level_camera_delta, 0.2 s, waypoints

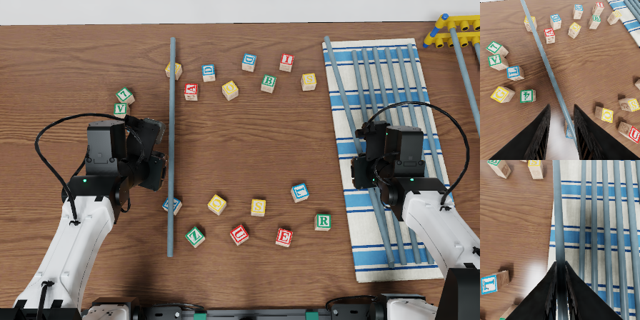R 268 844 317, -9 83 55, 99 0 16, 12. L -171 797 306, 28 79 54, 94 -11 -33, 31. Camera 925, 0 94 35, 100 0 0

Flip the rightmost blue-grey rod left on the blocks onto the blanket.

R517533497499513500488 L503529490496469499500
